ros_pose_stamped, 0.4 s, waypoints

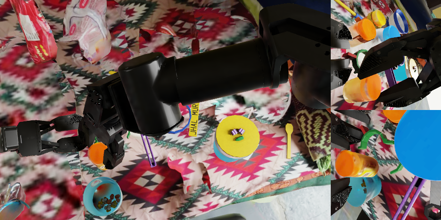R 346 131 151, -22 36 -91, -86 -52 0, 51. L 416 156 128, 6 -90 -44, -97 6 -25, 18. Camera 158 6 865, 34 -8 -94, -23 -97 0
right_pose: {position: {x: 0.3456, y: 0.1311, z: 0.1510}, orientation: {x: -0.851, y: 0.480, z: 0.187, w: 0.104}}
right_gripper: {position: 0.0513}
left_pose: {position: {x: 0.4163, y: 0.1565, z: 0.1278}, orientation: {x: 0.532, y: -0.661, z: 0.433, w: 0.303}}
left_gripper: {position: 0.0181}

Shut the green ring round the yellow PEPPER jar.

right_pose: {position: {x: 0.3474, y: 0.1290, z: 0.1482}, orientation: {x: -0.854, y: 0.475, z: 0.189, w: 0.102}}
right_gripper: {position: 0.0100}
left_pose: {position: {x: 0.4162, y: 0.1565, z: 0.1275}, orientation: {x: 0.532, y: -0.662, z: 0.434, w: 0.303}}
left_gripper: {position: 0.0193}
